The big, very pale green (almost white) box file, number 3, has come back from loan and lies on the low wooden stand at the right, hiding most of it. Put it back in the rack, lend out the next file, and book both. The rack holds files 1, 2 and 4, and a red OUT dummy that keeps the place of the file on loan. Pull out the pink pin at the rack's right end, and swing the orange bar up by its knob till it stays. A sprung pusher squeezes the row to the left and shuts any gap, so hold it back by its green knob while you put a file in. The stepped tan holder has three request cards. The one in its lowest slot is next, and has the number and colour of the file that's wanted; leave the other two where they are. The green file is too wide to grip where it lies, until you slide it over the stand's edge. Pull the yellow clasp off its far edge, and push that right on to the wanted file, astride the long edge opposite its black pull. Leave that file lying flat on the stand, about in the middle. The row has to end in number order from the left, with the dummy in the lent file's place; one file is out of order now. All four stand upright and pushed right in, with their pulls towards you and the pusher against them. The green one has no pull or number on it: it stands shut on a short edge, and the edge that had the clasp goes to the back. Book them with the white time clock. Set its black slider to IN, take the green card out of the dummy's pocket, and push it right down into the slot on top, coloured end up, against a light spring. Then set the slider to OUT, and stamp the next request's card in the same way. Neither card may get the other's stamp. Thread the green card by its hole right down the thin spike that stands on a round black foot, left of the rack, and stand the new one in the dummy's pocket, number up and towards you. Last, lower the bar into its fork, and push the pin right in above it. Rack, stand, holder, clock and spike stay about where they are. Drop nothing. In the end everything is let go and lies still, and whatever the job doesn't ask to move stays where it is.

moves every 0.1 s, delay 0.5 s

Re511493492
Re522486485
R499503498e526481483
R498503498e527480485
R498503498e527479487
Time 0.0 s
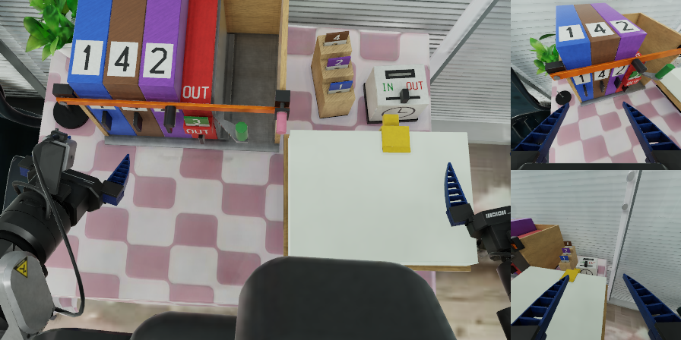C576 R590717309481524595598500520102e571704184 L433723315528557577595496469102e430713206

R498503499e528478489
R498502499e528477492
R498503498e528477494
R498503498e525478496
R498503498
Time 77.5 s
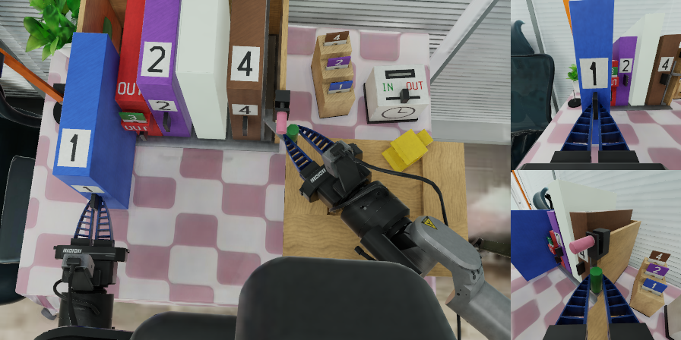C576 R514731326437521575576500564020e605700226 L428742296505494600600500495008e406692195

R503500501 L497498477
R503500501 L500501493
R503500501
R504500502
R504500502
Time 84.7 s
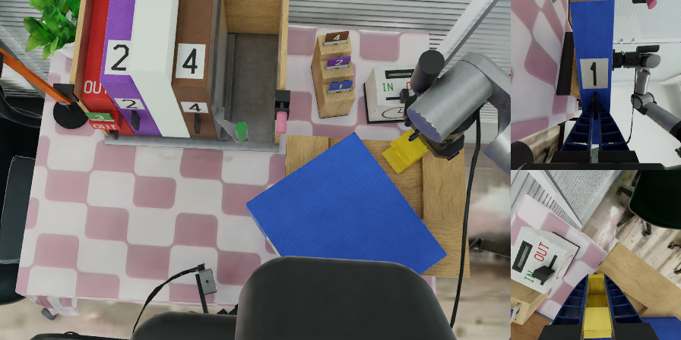C576 R578751329517598512556500417028e605671269 L515748264579500562500400500008e409706220

R498500495
R497499491501499499490
R497498488501499498490
R498498488501499497490 Le501501506
R497498489501498497490 L504500502e503503507
R497498488 L509501505
R499499493 L510501506
R501500498 L509501507
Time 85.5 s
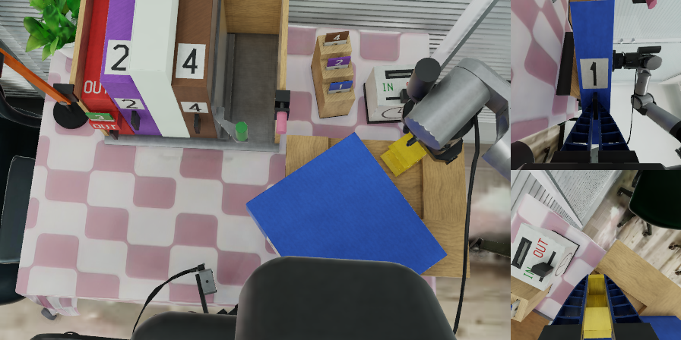C576 R577750327518598513556501417028e606671268 L515748264579500562500400500008e410706220

R501500499 L507501507
R500500499 L507501507
Re501493503 L507501507
R501500500e501492503 L508501507
L510501509
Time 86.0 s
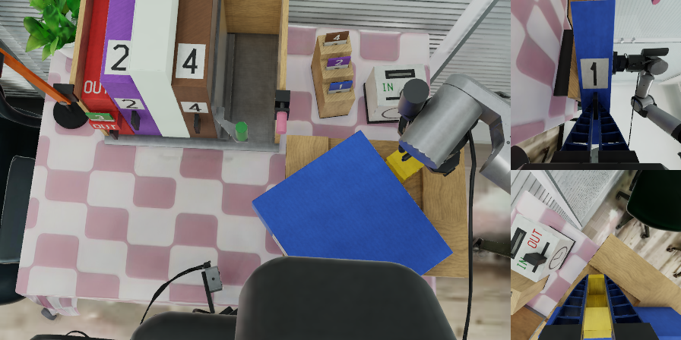C576 R576749322520597515558501418028e608671266 L519748265579500562499400501008e411707222

L512501510
R498500499 L513501511
R497500499 L513501511
R498500500 L513501511
L513501511
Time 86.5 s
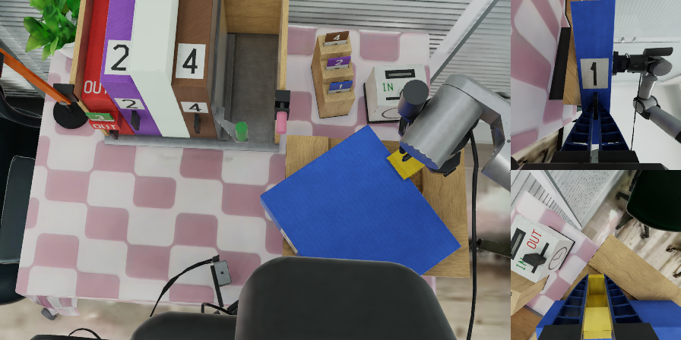C576 R577749322521597515558500418028e608669267 L523748268579500562499400500008e414709223

L508501508
R497500499 L502501504
R496500498 L500501504
R496500498 L500501504
R496500498 L500501504
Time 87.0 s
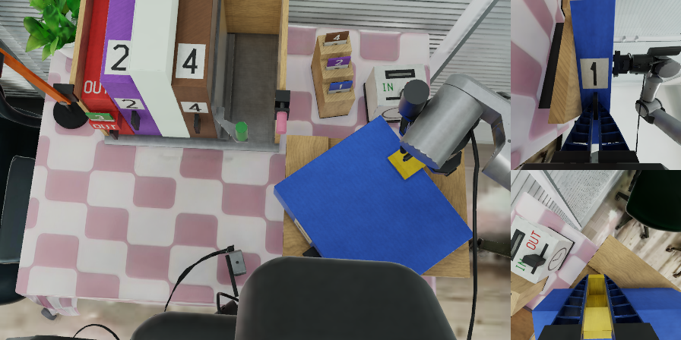C576 R577749322521597515557500418028e608669267 L530748272579500562499400500008e418712225

R496500498 L500501504
R496500498 L500501504
R496500498 L500501504
R496500498 L500501504
R496500498 L500501504
R496500498 L500501504
R496500498 L500501504
R496500498 L500501504
R493500496 L500501504
R490500494 L500501504
R491501495 L500501504
R491502495 L500501504
R494502497 L500501504
R497502499 L500501504
R497502499499499501518 L500501504
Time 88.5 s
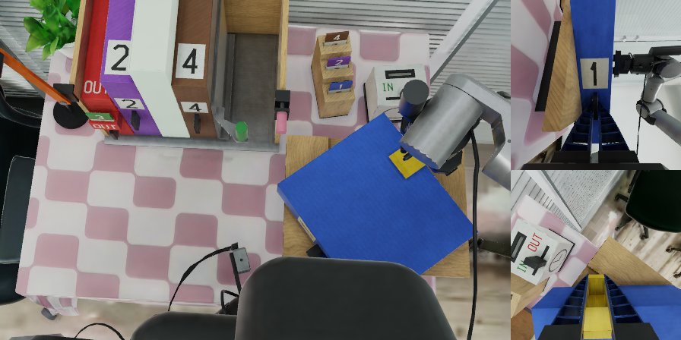C576 R578749322522596516557500418028e608669267 L530748273579500562499400500008e419712225

R497502498499500500518 L500501504
R499501500500500500513 L500501504
L500501504
L500501504
L500501504
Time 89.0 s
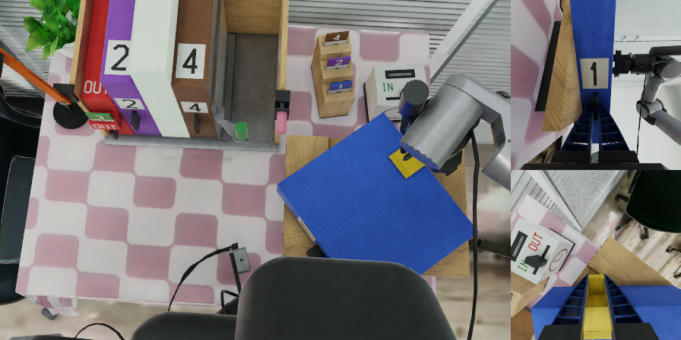C576 R577749322521597515557500418030e608669267 L530748273579500562499400500008e419712225

L500501504
L500501504500499501514
L500501504500499501513
L499501504500499500510
R500500500 L500500500500500500500
L500500500
hold
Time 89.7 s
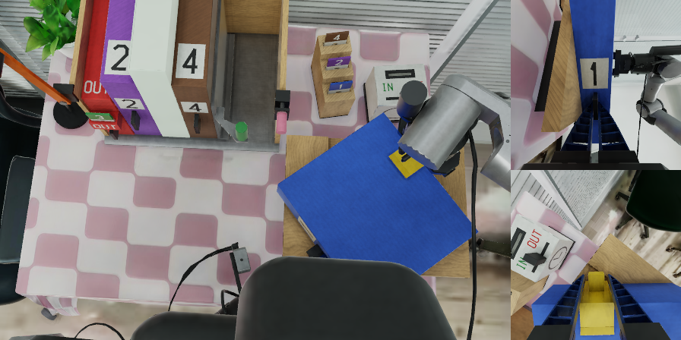C576 R576749322521597515558500418045e608669267 L530748273579500561499400500009e419712225

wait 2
R497485498 L492500496
R493470496 L485499491
R491463506503491500500 L485499489
R492466513504483499500 L488498489
R495481521505476498495 L486498489501499500509
R497494528506471497495 L482498489501499500509
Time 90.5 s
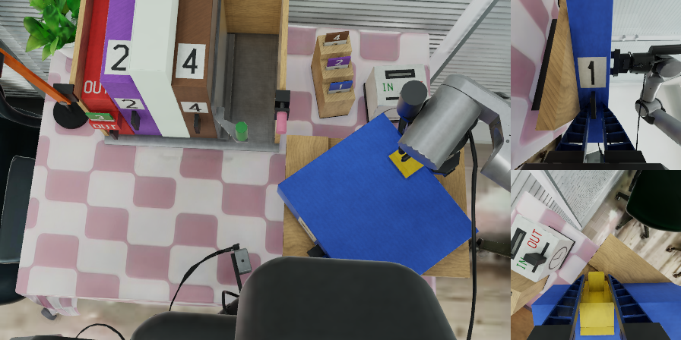C576 R576748321521597514557500418045e608668267 L530747272579499561499400500019e419712225

R499502528505470497494 L480497497505497504508
R500503528505471497500 L479496506510494508500
R502502529505472497495 L472493519517490513500
R502503528505471497500 L466492526522488517500
R502502524505475497495 L464491530524486518505
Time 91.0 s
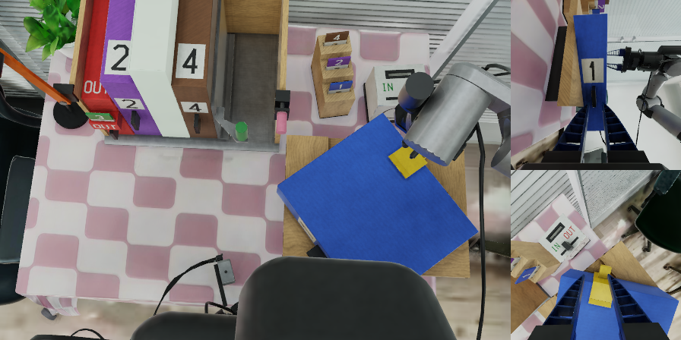C576 R572736327517595525579503438042e610663268 L522747267579499562500400499025e414709222

R502503520504479498500 L463491530524486519505
R502502510502489499500 L459491532523485520506e498493480
R505501502 L455491534522484520500e499494481
R502501500 L452492535520484519505
L451492535518484519500
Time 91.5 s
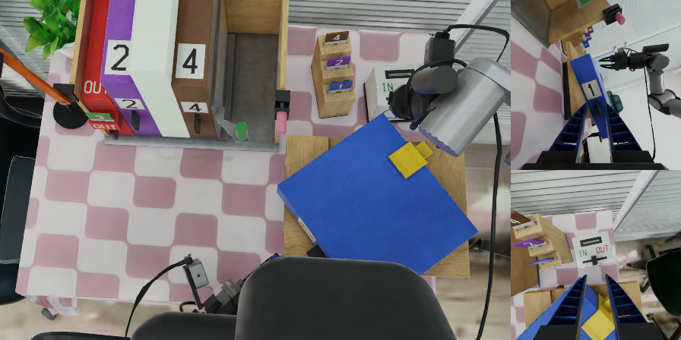C576 R570737342502592540600502491034e611661267 L508744274569498573526407474032e409704216

L450492534515484518505
L449492534513484516500
L448493533510485514506
L448493533509485513500
L448493532508485514505e505502495
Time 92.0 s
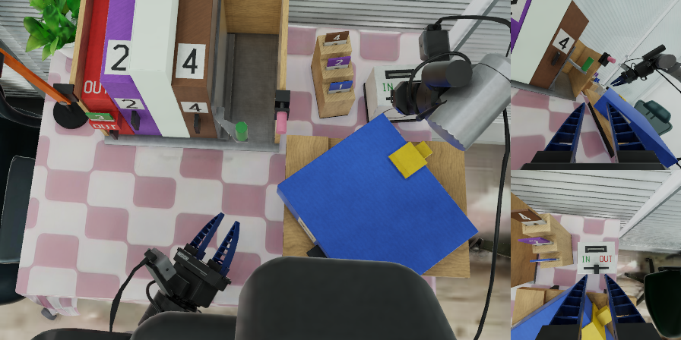C576 R570738346497591542600500505032e611661266 L485740290549490587566440455041e408702209

L448493533508484513500e507505496
L448493532508484513506
L449493533508485513500
L455492530508487511505
L460492526507488510500
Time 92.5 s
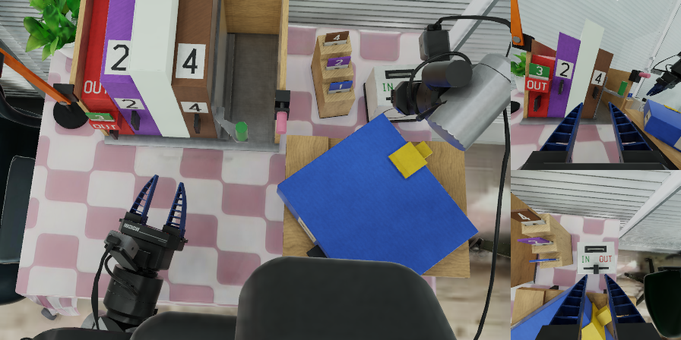C576 R570738346498591542600500505032e611661266 L456736309526483595592474471050e407701208

L478495514504493506500
L494497504502498501500
hold
hold
hold
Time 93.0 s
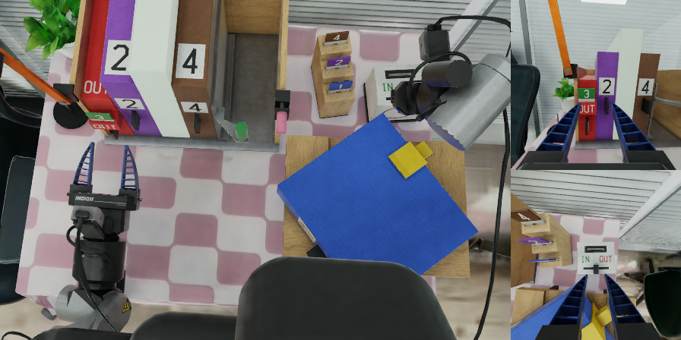C576 R570738346498591542600500505032e611661266 L432734322507476597600496492057e410704210

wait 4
R500509504 L501500509
R500518509 L502500518
R499525509 L502499520
R499525510 L501499517
R499515505499500500494 L501500517
R498505500499500500494 L500501519
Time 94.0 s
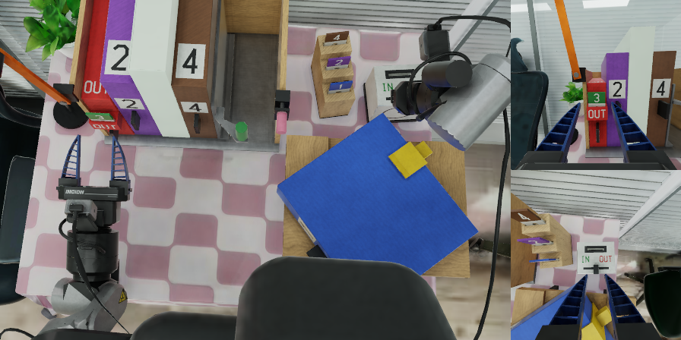C576 R570738346498590543600500505032e611662266 L429733325504474596600500495058e411705213

R498500500499500500487 L499500512500500500494
R498500500500500500487 L499499504500500500494
R498500500500500500487 L498500501500499500487
R498500500500500500490 L498500501500499500487
R498500500500500500494 L498500501500500500487
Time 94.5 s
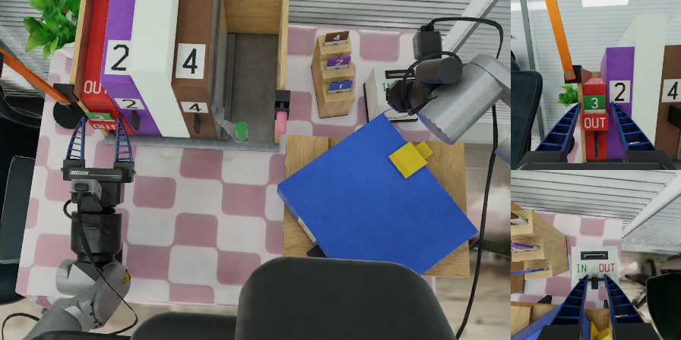C576 R571747350498591542600500505028e607666269 L430733333505474596600500495058e412707219

R498500499500500500495 L499500500500500500487
R498500499500500500495 L499500500500500501487
R498500500500500500504 L499500500500500501494
L499500500500500500494
R491500499 L499500500500500500494
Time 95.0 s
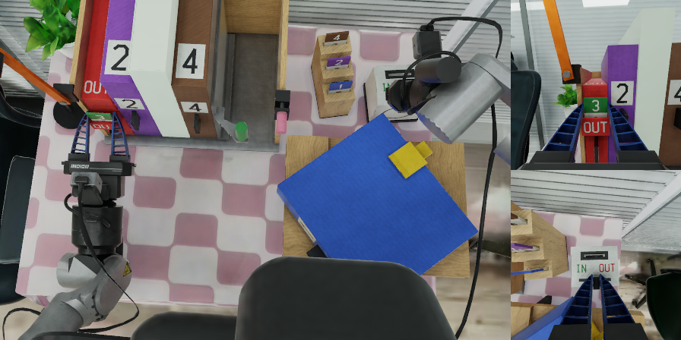C576 R570747350498591542600500505012e607666269 L430733335504473596600499495042e413708221

R484500499 L500500501500500500504
R478500500
R478500500
R485500500 L500490500
R493500500 L500479500
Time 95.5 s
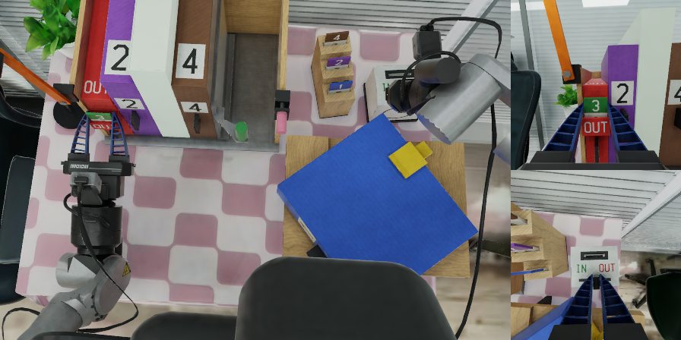C576 R570747350499591542600499503012e607667269 L430733335505473596600499495041e412708221

R497500500500499501516 L499473500
R497500500500499501516 L499476499
R498486496500500501510 L502482497
R498471493 L504489494e503500486
R494463494503501504500 L515492488e509503481
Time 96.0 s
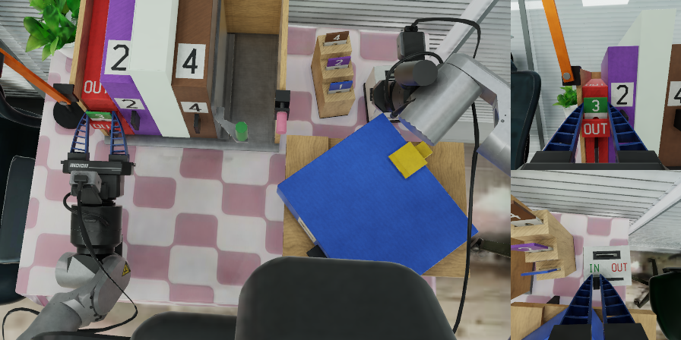C576 R564747350499591542600499504012e604667271 L430731336505474596600500495041e412707220

R490463493505503507500 L523492482
R487462488507506512507e520494478 L526492481499500502500
R483459485510508516507e523496472 L526493482499501504500
R480455482512510520509 L528490483500503509500
R476451479513511523506 L530490484501505513500
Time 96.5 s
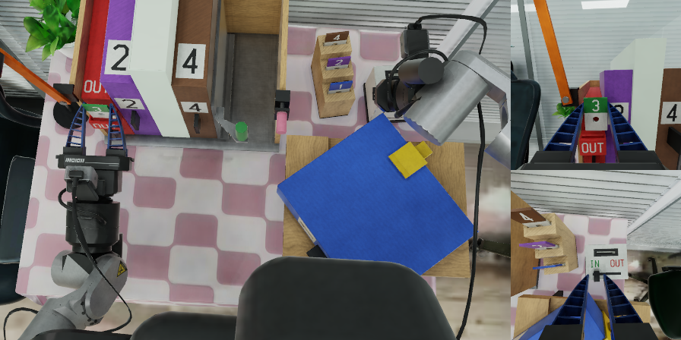C576 R563740348497591542600501503027e607665269 L433721334505473596600500495041e410705214

R473454476513510526509 L539485481501508520500
R471460473512508528506 L548482477501510526500
R470472471510506529508 L552479479504510528500
R468479470509505530505 L554480483506510530500
R467488468507503532507 L554480490509510531500
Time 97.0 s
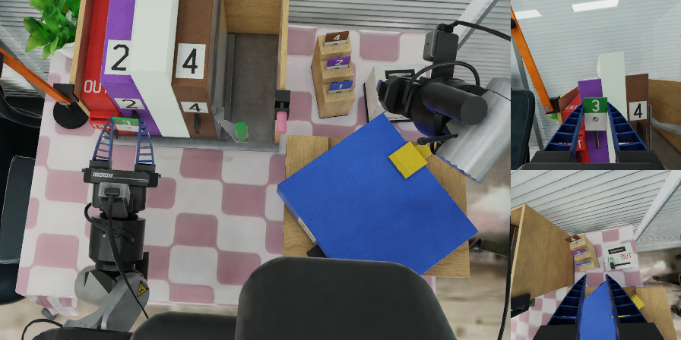C576 R554715341478576561593536488038e619660255 L449715326512474596599513491041e415705205

R466493468507501533505 L552481496511509531500
R468497469506502534507 L551481503514509530500e519517513
R468496470506502535505 L550481506516509529500
R473496475505502531505 L549482509516508530500
R478500479504502526500 L551482509516509529500
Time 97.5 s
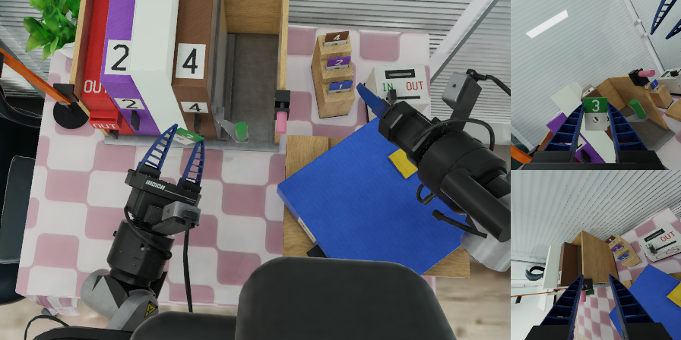C576 R540699329454546576562578490049e625664235 L475707318539483590577560478041e416704200

R488501489502501514500 L545482508515508525500
R497503497499501504500 L540484506514508522500
L523489503508505512500
L507494501503501503500e507503505
Le506502495
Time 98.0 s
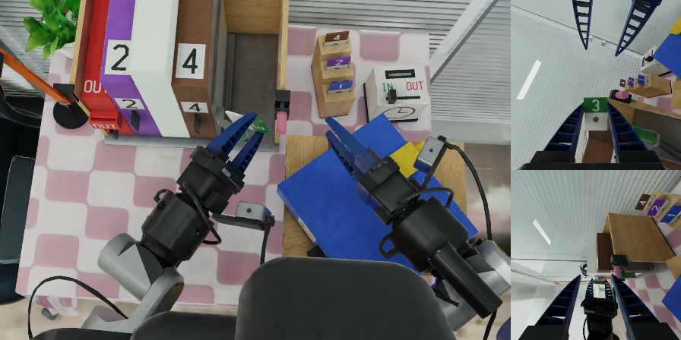C576 R524695314439505579508600500058e613690208 L502700321561494579526596488041e423711210

hold
L498501500
hold
hold
hold
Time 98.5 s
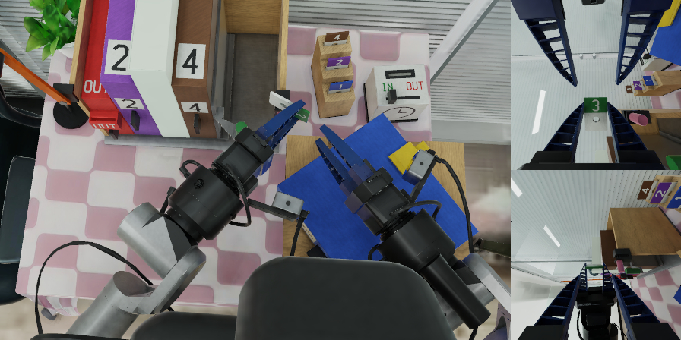C576 R522695313440500580501600500059e607695204 L515695324568499573500600501041e427715223

R494500510
R489499520501499501500
R485498524
R484499524
R489499514500500500494
R496499505500500500494
R499501501500500500487
R499501500500500500487
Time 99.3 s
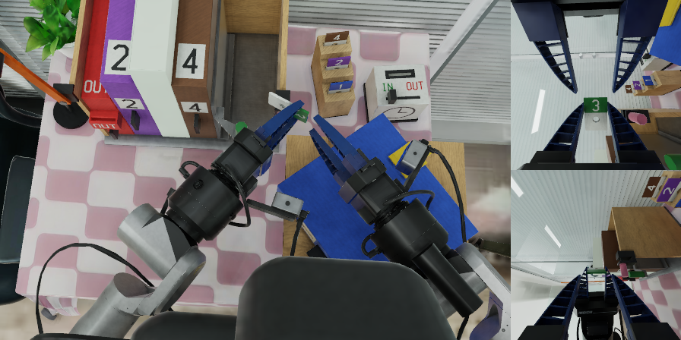C576 R519695317440499580500600501059e606698208 L514695324568500573500600500041e427715223

R500501500500500500487
R500501500500500500487
R500500500500500500487
R500500500500500500494
R500500500500500500494
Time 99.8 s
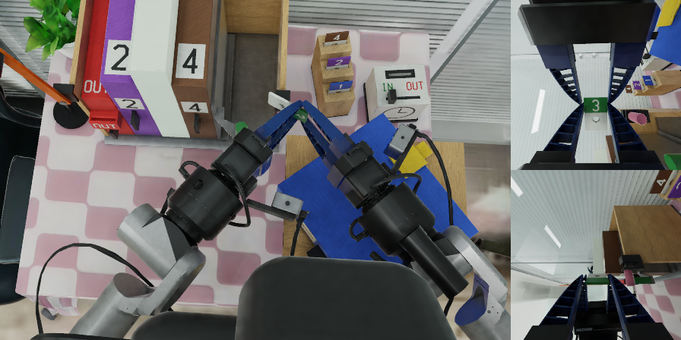C576 R516695322440499580500600501046e602701214 L514695324568500573500600500041e427715223

R500500500500500500494
R500500500500500500504
hold
hold
L500500500499500500519
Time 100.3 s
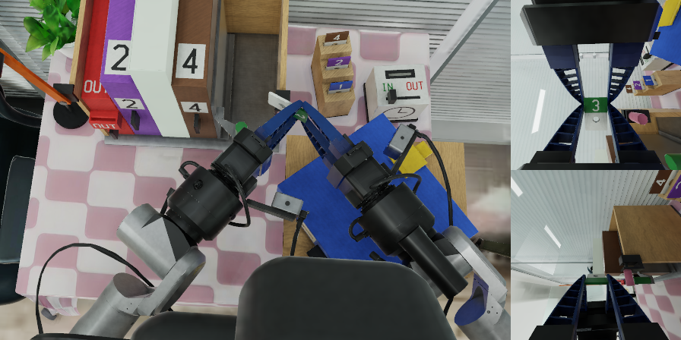C576 R516695322440499580500600501042e602702214 L514695324568499573500600501041e427715223

L500500500499500500519
L500498500500500500512
L500497500
L500497500
L500497500
L500497500
L500497500
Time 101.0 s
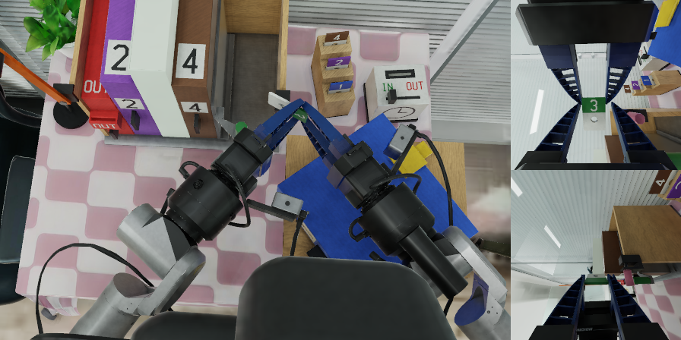C576 R516695322440499580500600501042e603701213 L514696324568501573499600499059e427715222

L500497500
R510501489499499498500 L491497491
R521502478499499496500 L482498483
R531507492495500483500 L476502483500504500500
R536510510491500471500 L474502486500507500500
R537502521493498465500 L471502495500513501500e428447531
R537503525493497463500 L470502500500518501500
R538505529493496462500e525414562 L469502507501518503500
R540508531493496462500e508427557 L472504506500519503500
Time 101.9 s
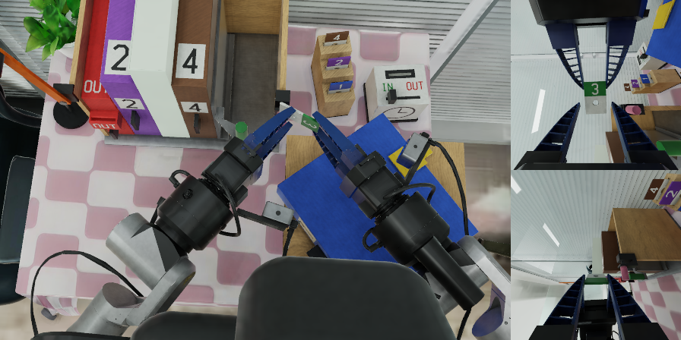C576 R523697318440509579511599496042e611690215 L509695318570499571501600500060e417707223

R544512537492494463500 L484504504501511503500
R542515541490492465500 L495504503502503503500
R540520546489490469500
R535526546487488473500
R534529543487490476500
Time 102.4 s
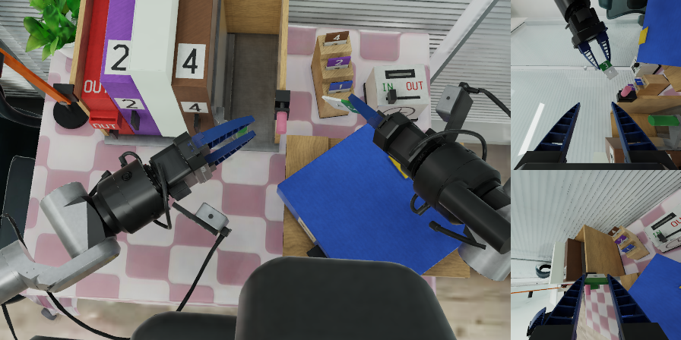C576 R542703330458556571570570487042e625661240 L494695317588498548503600498060e388677239

R529528539488491479500
R522530530491493485500
R517531523493496490500
R512532514496499494500
R506530508
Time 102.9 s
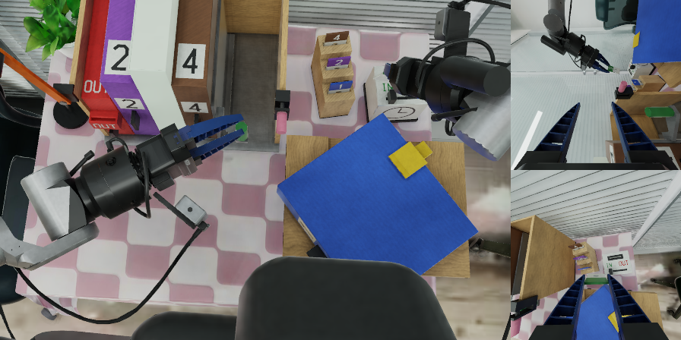C576 R562717352486585551598517498042e614654264 L493695318589500545500600499060e386667246

R503519502
R504508498e499508499
R502501500e500505499
hold
hold
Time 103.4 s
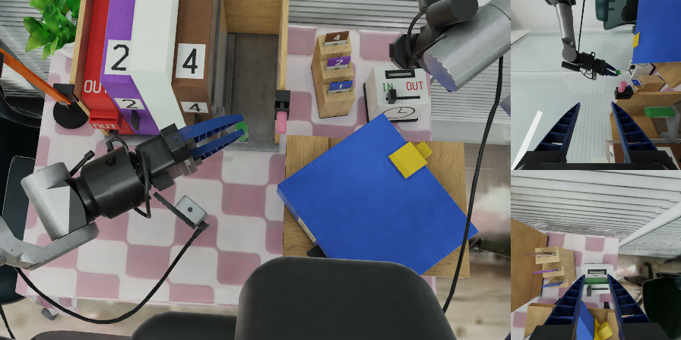C576 R568732363497590543600500505042e601658276 L493696318589500545500600499060e386667246

hold
hold
hold
hold
hold
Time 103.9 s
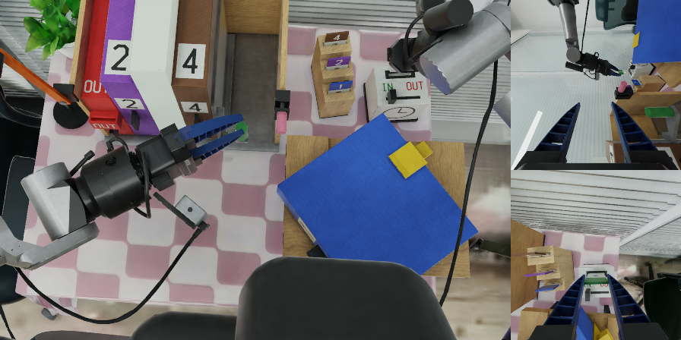C576 R569734363498591542600500505042e601661275 L493696318589500545500600499060e386667246

R504501489
R507502478
R508502478
R504501483
R501499485
R500499484
R497499489
R495500495
R492499499
R489500499
